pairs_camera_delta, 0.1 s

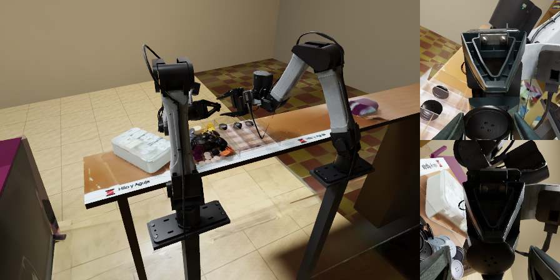R 44 -125 965, -89 26 -37, -24 -97 -10, 58. L 19 -123 962, 90 -24 37, 39 1 -92, 35. Camera 578, 0 -84 -55

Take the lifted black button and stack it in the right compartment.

R: position x=-7 y=+0 z=+0 rotation rx=-0.1 ry=+1.4 rz=+0.8 grip=+1 | L: position x=+0 y=+0 z=+0 grip=-10
